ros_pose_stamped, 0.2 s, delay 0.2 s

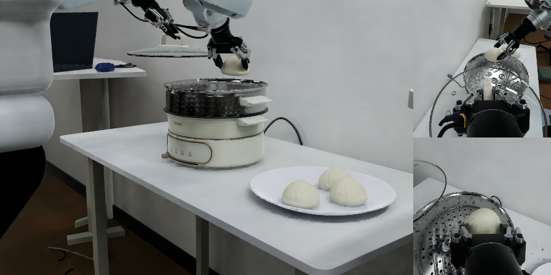R 588 -46 258, 62 32 -71, 46 -89 0, 70. L 556 196 345, 23 -71 -67, -95 -31 1, 20. Camera -270 -1052 370, 59 78 -22, 80 -60 0
right_pose: {position: {x: 0.5878, y: -0.0457, z: 0.2576}, orientation: {x: -0.899, y: -0.218, z: -0.369, w: 0.091}}
right_gripper: {position: 0.0695}
left_pose: {position: {x: 0.5559, y: 0.1964, z: 0.3446}, orientation: {x: 0.740, y: -0.534, z: 0.328, w: 0.243}}
left_gripper: {position: 0.0205}

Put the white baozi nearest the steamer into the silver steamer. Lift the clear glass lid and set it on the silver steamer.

right_pose: {position: {x: 0.5886, y: -0.0360, z: 0.2587}, orientation: {x: -0.898, y: -0.221, z: -0.370, w: 0.093}}
right_gripper: {position: 0.0289}
left_pose: {position: {x: 0.5598, y: 0.1928, z: 0.3498}, orientation: {x: 0.736, y: -0.537, z: 0.332, w: 0.244}}
left_gripper: {position: 0.0000}
